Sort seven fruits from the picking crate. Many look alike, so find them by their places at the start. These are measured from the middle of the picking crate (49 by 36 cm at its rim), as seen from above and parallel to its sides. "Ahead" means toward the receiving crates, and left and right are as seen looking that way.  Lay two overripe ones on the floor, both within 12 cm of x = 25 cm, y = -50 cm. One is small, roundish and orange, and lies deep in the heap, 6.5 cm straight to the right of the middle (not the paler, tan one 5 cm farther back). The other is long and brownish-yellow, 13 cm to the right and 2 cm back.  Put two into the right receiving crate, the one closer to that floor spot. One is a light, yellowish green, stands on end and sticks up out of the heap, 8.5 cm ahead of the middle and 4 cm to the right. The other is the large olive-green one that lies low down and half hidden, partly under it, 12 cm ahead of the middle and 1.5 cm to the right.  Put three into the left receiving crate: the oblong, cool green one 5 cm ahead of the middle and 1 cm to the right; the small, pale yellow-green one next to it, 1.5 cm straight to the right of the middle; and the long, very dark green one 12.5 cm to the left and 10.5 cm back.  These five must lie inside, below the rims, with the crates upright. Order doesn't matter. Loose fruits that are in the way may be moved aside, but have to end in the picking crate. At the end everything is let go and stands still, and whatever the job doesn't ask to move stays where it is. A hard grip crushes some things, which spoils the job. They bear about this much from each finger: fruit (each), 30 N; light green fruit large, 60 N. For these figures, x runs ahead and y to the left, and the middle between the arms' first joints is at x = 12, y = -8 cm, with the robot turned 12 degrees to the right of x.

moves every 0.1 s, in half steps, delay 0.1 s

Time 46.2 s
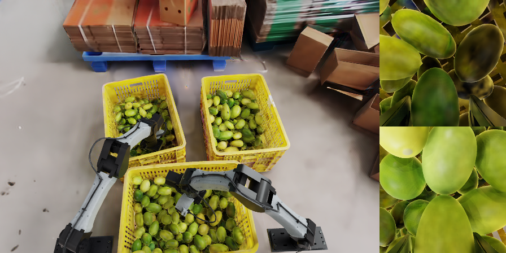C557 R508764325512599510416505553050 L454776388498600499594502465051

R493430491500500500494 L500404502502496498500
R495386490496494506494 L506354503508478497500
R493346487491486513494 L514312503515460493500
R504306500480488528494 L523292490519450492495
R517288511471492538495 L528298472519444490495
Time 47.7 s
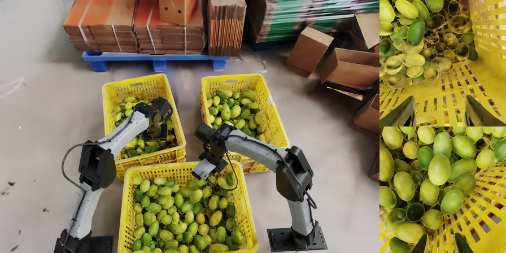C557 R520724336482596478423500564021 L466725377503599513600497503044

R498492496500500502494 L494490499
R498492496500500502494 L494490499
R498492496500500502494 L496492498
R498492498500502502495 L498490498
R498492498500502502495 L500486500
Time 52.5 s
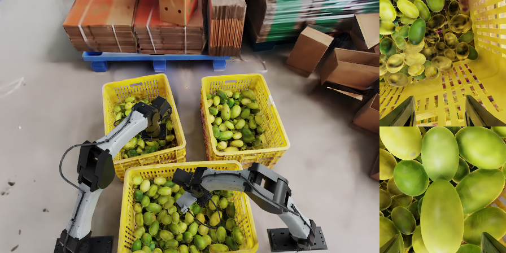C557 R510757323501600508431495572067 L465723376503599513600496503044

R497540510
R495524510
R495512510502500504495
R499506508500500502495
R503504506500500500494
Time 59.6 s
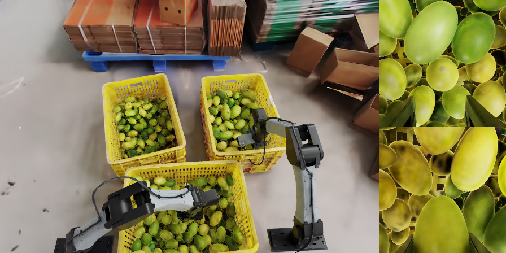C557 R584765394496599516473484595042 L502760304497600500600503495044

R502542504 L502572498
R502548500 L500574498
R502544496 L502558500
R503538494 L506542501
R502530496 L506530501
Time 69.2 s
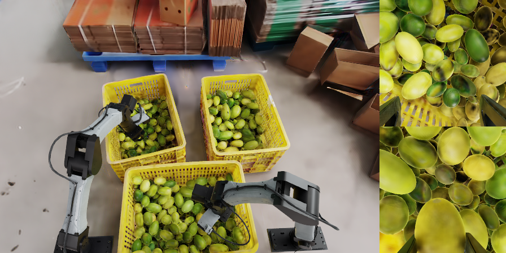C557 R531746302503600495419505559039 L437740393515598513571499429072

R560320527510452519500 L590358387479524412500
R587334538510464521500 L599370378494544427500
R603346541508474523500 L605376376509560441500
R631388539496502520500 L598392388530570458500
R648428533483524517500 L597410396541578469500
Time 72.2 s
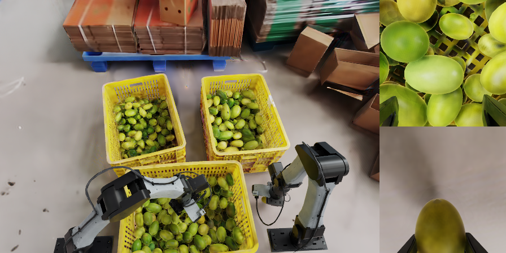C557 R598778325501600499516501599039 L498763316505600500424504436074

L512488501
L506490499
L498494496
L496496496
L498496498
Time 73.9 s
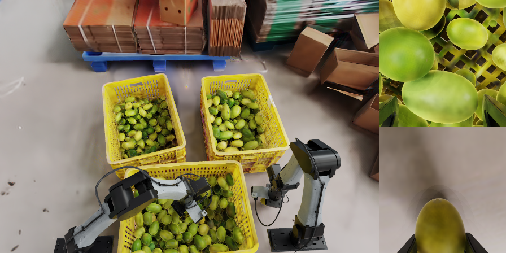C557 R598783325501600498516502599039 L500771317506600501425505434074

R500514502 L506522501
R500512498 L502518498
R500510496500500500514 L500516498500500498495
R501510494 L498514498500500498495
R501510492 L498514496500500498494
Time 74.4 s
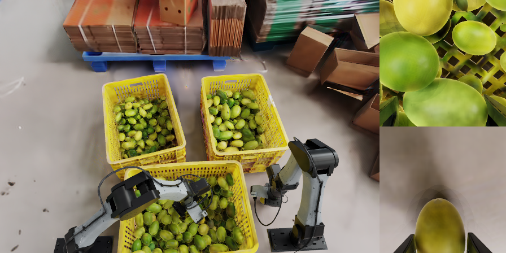C557 R598784326501600501516499599048 L501773317507600501425506434072

R501510490496500500494 L498514498500500498494
R501508490 L496514498498500500494
R501504494498500500504 L496512498498500500494
R500500498500500500514 L494500499498500500495
R500500500500500500512 L492488501498500500495
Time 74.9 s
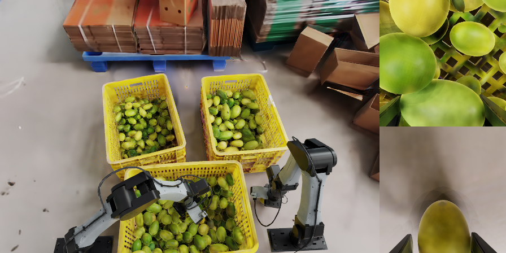C557 R598785325501600500516500599053 L501774317507600501425506434066

R500486498 L488466505498500500507
R500474498 L483446509
R500442498498502502500 L479402516500508498500
R500414502 L470362524502516498500
R488380495495508512500 L461322535506526497500
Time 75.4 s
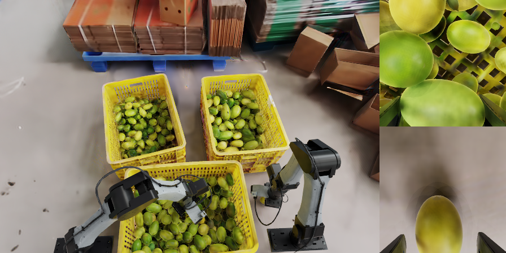C557 R598781327501600501516499599060 L499770317508600501424506435065

R482360480486512523500 L458304541507536493500
R461350467481512533495 L447306538511544493500
R443348459479508540495 L437314533510550495500
R424352449478500542495 L431320534516550495500
R414354445480494544500 L431322538520550496500
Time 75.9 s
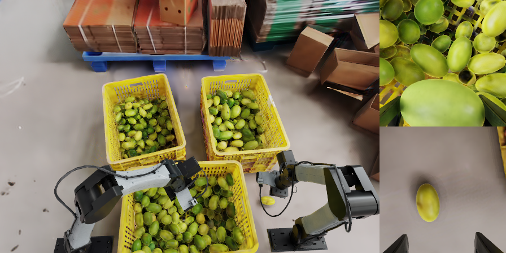C557 R592750331485599506521497598056 L492735326515599507412516454065

R404356446484482541500 L428332562524538500500
R398356449491474537500 L425342584530528503500
R392360453495466534500 L414380613529506511500
R387362454497462530500 L403412628527490518500
R376382453494458528500 L402444638522478522500
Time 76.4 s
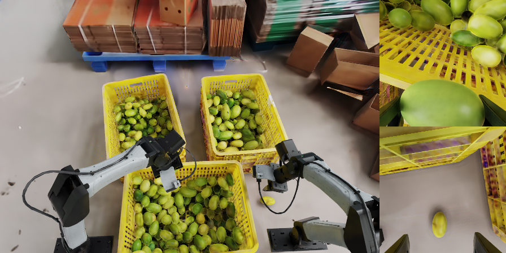C557 R575726327467594503504498600055 L481713342517597518409523466065

R365400454490456525500 L406472643516472523500
R356452452479454516500 L406506641509468517500
R351494453471456506500 L408522637503462508500
R359540458478452494500 L415536627497454492500
R367562465491448489500 L427542622496444478500
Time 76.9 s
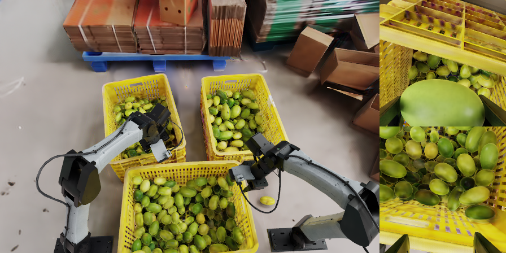C557 R548716320463591483470506595055 L465716371504596526417518447065

R374576475509444491500 L441558609493438463500
R379586486523440492500 L455566605494434455500
R388598493535436491500 L467578602498440456500
R392604499541434491500 L473584604505444460500
R403608506545434492500 L480590595512456473500
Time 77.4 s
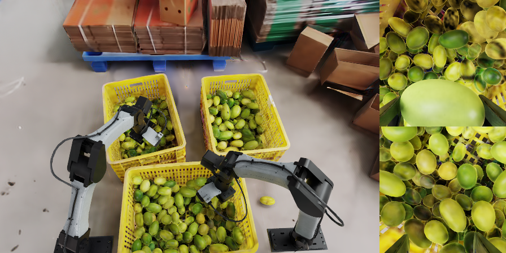C557 R525736312485595474436511576055 L450737390509598520447522418065

R413610511547436492500 L482590591520464482500
R437594515543446492500 L492576574521476490500
R454578516537454491500 L495566560520482496500
R472548520529466494500 L494540542518488500500
R480528518522474496500 L491522533516490501500
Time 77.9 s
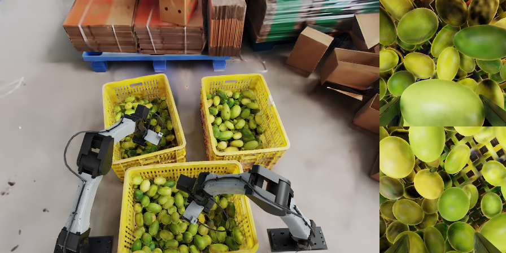C557 R514759311501600493414505550055 L447760400511596526464529411065

R485510515514484499500 L492500525512492501500
R485500509510490501500 L494486524510494501500
R486496505506492503500 L494482520508496501500
R488496501504494502500 L495482516506498501500
R488496499502494502500 L495482514
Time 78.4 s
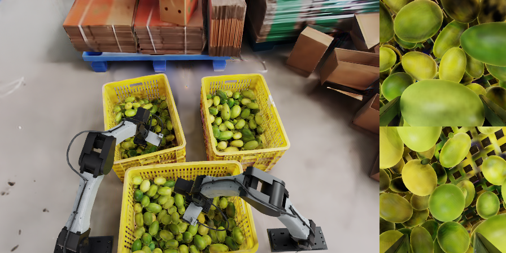C557 R513762313503600500411503545055 L447764402510595530467532411065

R488496497 L495484512
R490496497 L495484512
R494498497 L497484512
L497484510
L497484510
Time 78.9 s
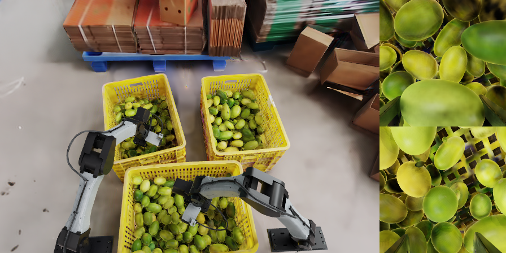C557 R511761313502600501410501543055 L447764402509595531467532411065

L499484510
L499484510
L499486508
L500488504
L500490502
L502492502
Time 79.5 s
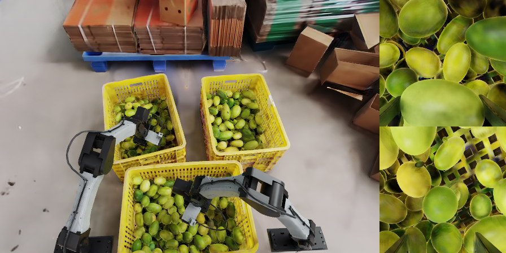C557 R512761313502600501409502542055 L446763403509594532467533411065

L502492502
L502492502
L502492502
L502492502
L502492502
L502492502
L502494502
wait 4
R500510500 L500508498
R502520500 L500514498
R502544500 L500528496500500498500
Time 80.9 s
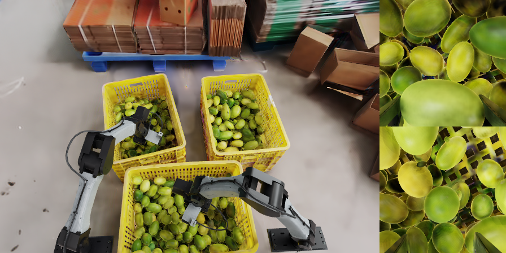C557 R512762313503600501409502542055 L446762404510594532467534412065

R500560502 L500542496
R500564504 L500550496
R501560506 L499558490498498500500
R499544506 L497564484
R499530506 L496568478494498501500
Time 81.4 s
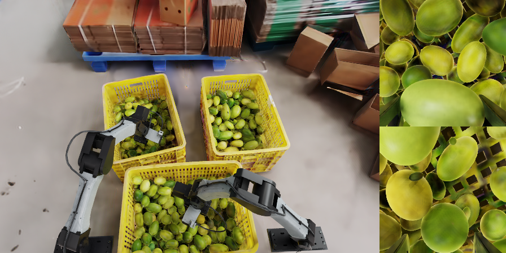C557 R512772313504600500409504542055 L447761406511592537468538413065

R501518506 L494566475492500501500
R503512506 L494564475490500501500
R506510504502502502495 L494560477490500501514
R508510503502502502495 L496560478490500501500
R510508501500502500494 L496560478490500501500
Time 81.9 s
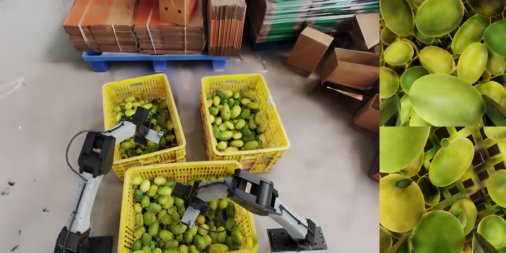C557 R511774314502600501409501542051 L447762406511592538468539414074

R510508503500502500494 L494556477490500501496
R504504502500500500494 L496544480492500501504
R502502502500500500494 L499522488
R500492500500500500494 L501506494
R498484498500500500494 L500502496
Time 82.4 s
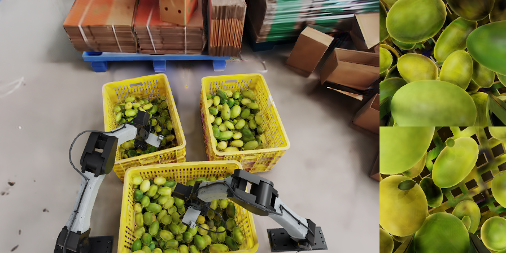C557 R512775313502600501409501542042 L447769404510593534468536412082

R492460495500500500494 L500502496
R488436497500500500495 L500502496
R469420489493500509495 L500502496
R451406484487500517507 L500502496
R426430476482500527500
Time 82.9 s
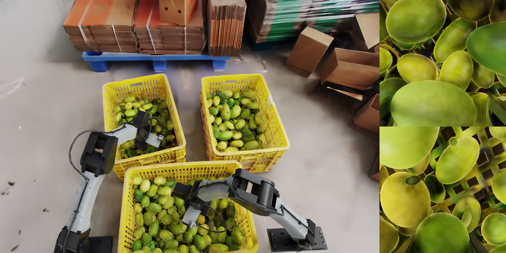C557 R512772313503600500409503542041 L447769404511593534468536412082

R415458467477502532500
R434496470482502527500
R452526474486500519500
R466540479491500513500
R475544482493500507500
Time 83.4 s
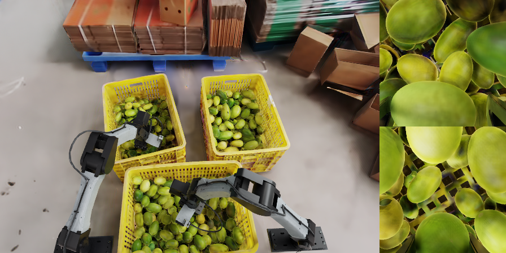C557 R503770311491599492410495543041 L447769404511593534468536412082

R477532484495500508500
R479536484494500505500
R479534484496498506500
R481532486496498506500
R483528491497498506514
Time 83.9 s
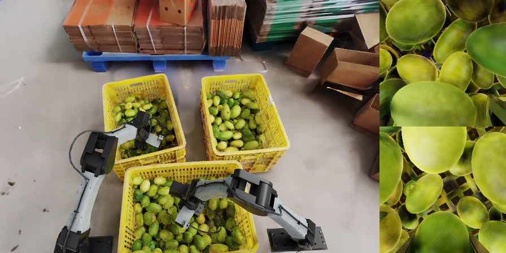C557 R502772310491599490410496544041 L447769404511593534468536412082

R485526493497500506500
R484518497499500506505
R488500495
R490496495
R493496493
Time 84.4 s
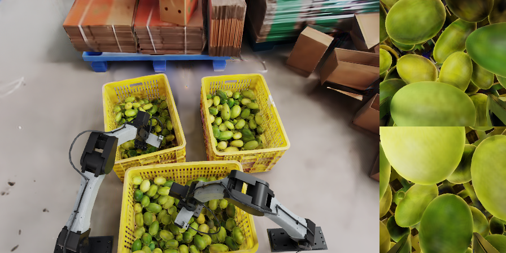C557 R501776309488599490410494543052 L447769404511593534468536412082

R495484494
R496472496
R500446500
R504420502
R514408501496510500500
R520408502494518497500
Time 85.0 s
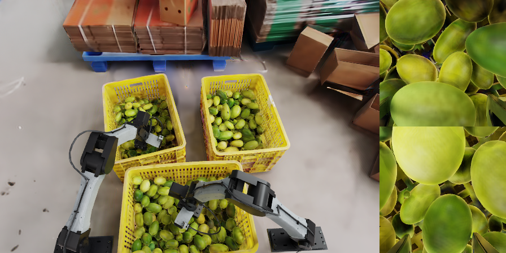C557 R501772309489599490410494543052 L447769404511593534468536412082

R550440496489530485500
R581470487484538471500
R594486486483542466500
R589486490485542467500
R559478495490534477500
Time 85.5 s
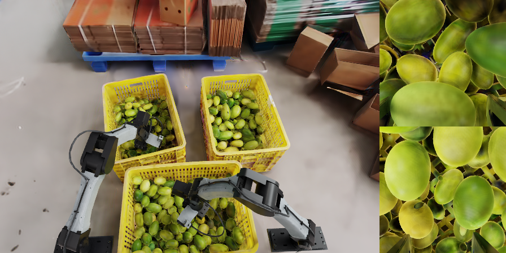C557 R510767306498599485419507558052 L447769404511593534468536412082

R534472499493526485500
R518470500497518494500
R512472503498512498500
R508472505498508500500
R508472505
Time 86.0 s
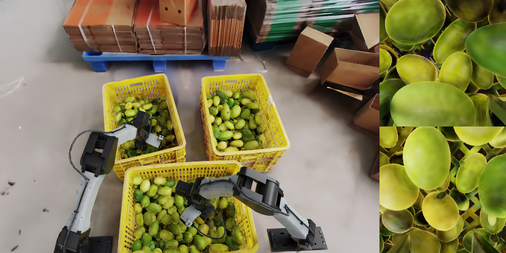C557 R515767305505598482427516567052 L447769404511593534468536412082

R506472504
R506476504
R504484502
R504496498
R504502498
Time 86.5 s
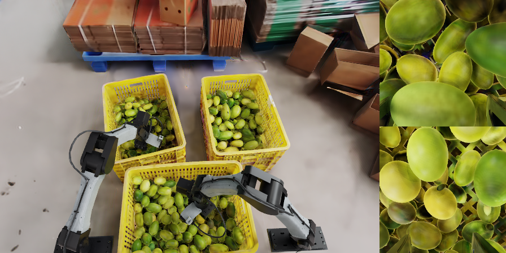C557 R515763306503598482429515568052 L447769404511593534468536412082

R502502498
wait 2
R500514500
R500524498
R501546494
R497566488
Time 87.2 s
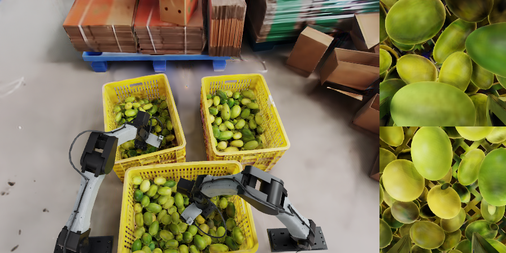C557 R516764306504598481429516568052 L447769404511593534468536412082

R497578486
R499580486
R495564488
R491548489
R491534489 L498486498
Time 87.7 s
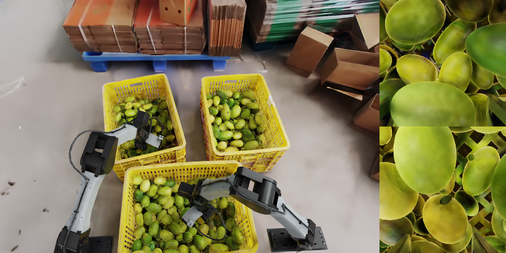C557 R517773305504598481430517569052 L447769404511593534468536412082

R495528490 L499472494
R499526490500498500495 L495440488
R503526490500496498495 L495404484500500498500
R503526488498496498494 L500360474493504493495
R503522490498498498494 L507330470489508487495
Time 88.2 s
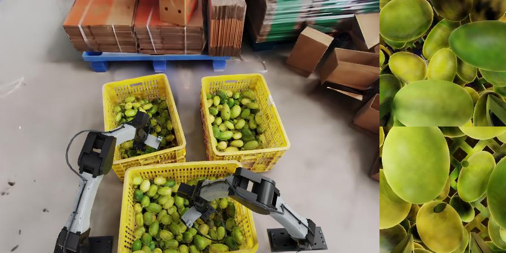C557 R516775305503598481429515569046 L445763398510595529468531410080

R501512494500498500494 L521314460489516487494
R498504498500500500494 L532310451491524489494
R502490502500500500494 L544320433498540504494
R506478504500500498494 L551332420503554516494
R509456513500500498494 L562352407508568529494
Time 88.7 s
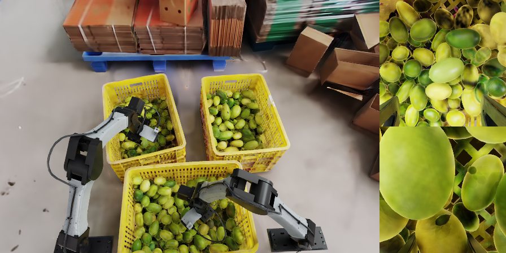C557 R516777304503598481429515569038 L448736391515596522460526412071

R514434519500500498494 L562364407513574537494
R522390530500502502495 L555380400517574540494
R527354540500502504507 L551390396517572540494
R536326547493510513500 L552410382514564529494
R546318546485516517500 L555436368506558523494
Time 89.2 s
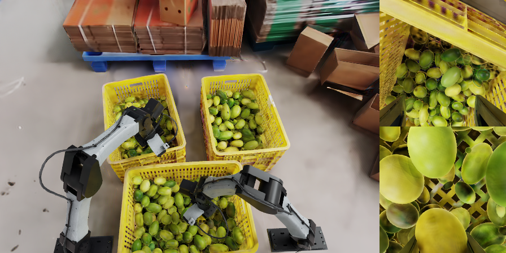C557 R518761309500598481430514570037 L466714367506598521419517445059

R567322534468524521500 L556466360499550514494
R578328523456530522500 L562484365495546508494
R588340509445536527500 L565510373492540505495
R588346499439540533500 L570530380488536503500
R587358489439544537500 L569562397488522503500
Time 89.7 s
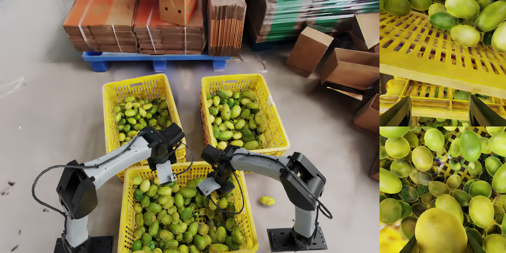C557 R530733318480592465445519581037 L477715341503599513405507469051

R581366487438548539500 L570588414488508503500
R578382485442550539500 L568618436489490507500
R575392488444554539500 L567640449491478509500
R591410492451560534500 L558642461497470508500
R604422499455566530500 L551638470501464506500
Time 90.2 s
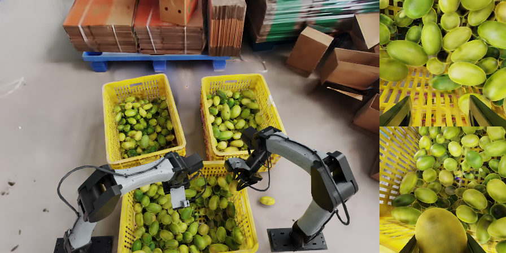C557 R548715321447569451471540587037 L488737324494600503404495473051

R622460504477560516500 L539616485506462503500
R632492509496552506500 L530600499508462501500
R630536507515528487500 L523566508510468499500
R630568509530510472500 L517544509510476499500
R626598511540490455500 L517520509508486497500
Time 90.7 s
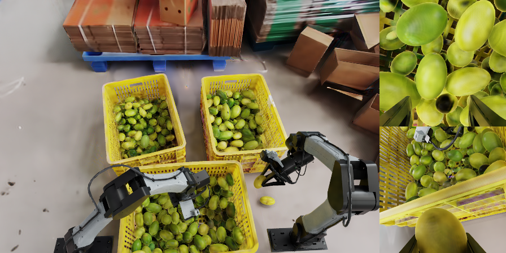C557 R573715325427561469505550586037 L491759319487599500412489454051

R627616515545480446500 L515508507508494497500
R629628523545472440500 L513502507506498499500
R632634527546470436500 L512502505
R632642529542468433500 L510502505
R634644531538468433500 L510502505
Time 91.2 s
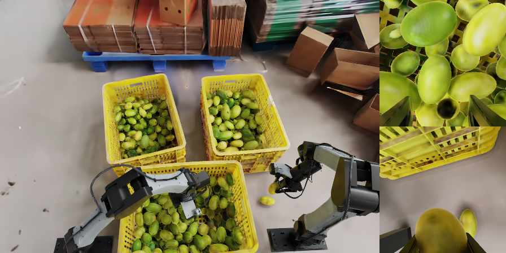C557 R594738325451585479508529595037 L492761320488599501414490450051

R627644537538466433500 L510500505
R621644542540466433500 L510498505
R599626543539466441500 L508496505
R582610545538468449500 L506498504
R564574550535474461500
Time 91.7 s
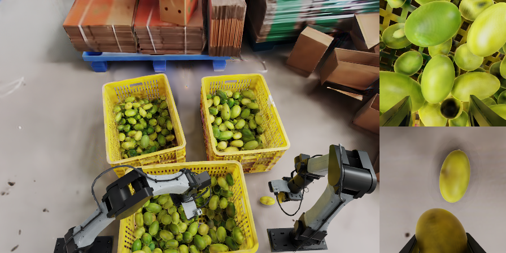C557 R610767324484598486496514599037 L493761320488599503414491450051

R548550548531480468500
R536520545524486478500
R527506534515490483500
R520498524509494489500
R517498513505496490500
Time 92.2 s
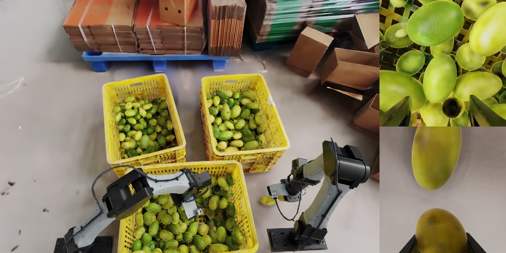C557 R615776329497600498488502599037 L493761321488599503414491450051

R513498507503496492500
R514498505501496492500
R510498503501498494500
R508498503
R504498502
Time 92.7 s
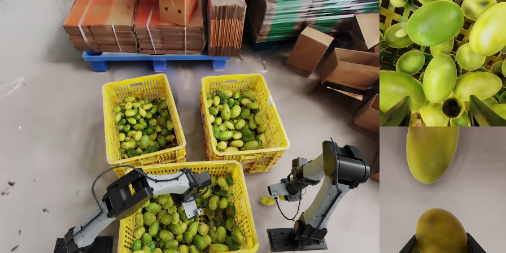C557 R617776329500600499486501599037 L493761321488599503414491450051

R502498504
R502498504
R500498504
R500498504
R500498504
R500498504
R500498504
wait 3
R500506500 L498510498
R500512500 L496522498
R500526500 L494544501
R498540498 L490562503
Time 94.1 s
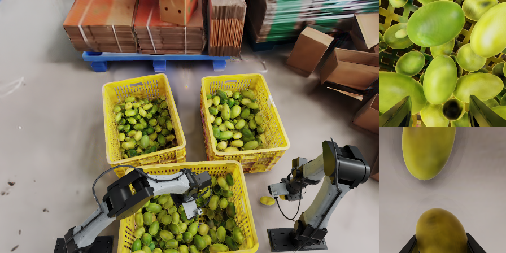C557 R617776330501600500486500599037 L494762321488599503414491450051

R498542496 L486568501
R498536498 L488564501
R500526502 L494544503
R500520502 L497530506
R498514498 L496516506
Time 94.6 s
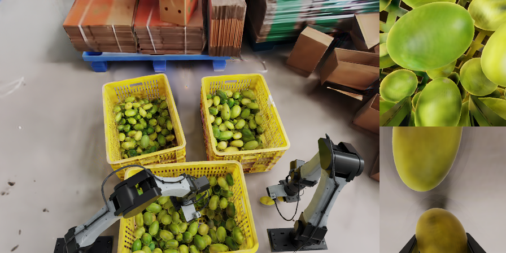C557 R617782330501600499486501599037 L492773320487599502414490450051

R498512496 L494510505
R499510494498500502514 L490508503500500500495
R497510492 L488506501500500500495
R497508490 L488506501500500500494
R497508488496500502494 L492504503500500500494
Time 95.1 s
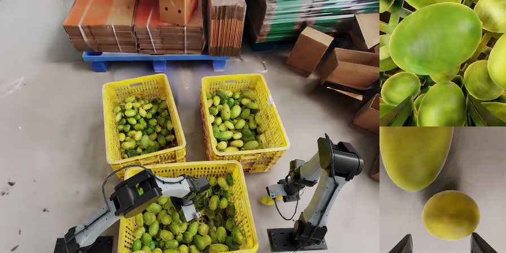C557 R617783331501600501486499599050 L492774320488599503414491450045

R497508488 L494500505500500500494
R497506492498500502504 L498498504500500500494
R499502494498500502514 L502492496500500500494
R498500496500500500512 L507484491500500500494
R498494498 L512460479500500500495
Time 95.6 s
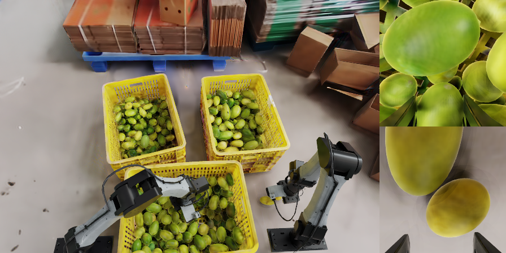C557 R617784330501600499486501599056 L492775320488599503414491450039

R498488498 L517438467500500500507
R500472500 L510404457502494500500
R500458502 L502372448502486500500
R500440502 L479356438504464498500
R500432500498502500500 L459356434506444499500
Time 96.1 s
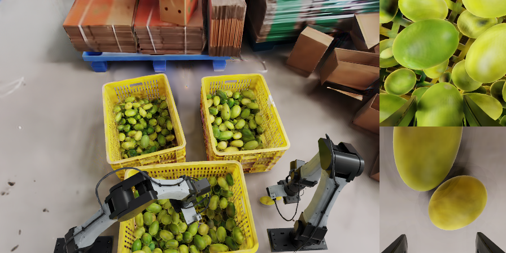C557 R617780330501600500486500599058 L493764316489599503415492448039

R493420489494512501506 L431392418506430501500
R485410485490520503506 L418424405506426501500
R469404481490524505510 L418464403504442502500
R458402480487524507507 L429486412504458498500
R444406477485520509510 L461512438503472494500
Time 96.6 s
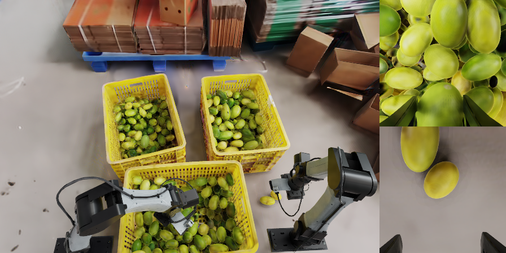C557 R615765332501600502492498600068 L476749300485599503437493423039

R438408475485518509507 L485530459503482490500
R432410474487516509500 L512536479503488486500
R430410472487514511500 L521536488503492486500
R428412474489512511500 L523530490503496490500
R428412476491512511500 L519526490501496494500
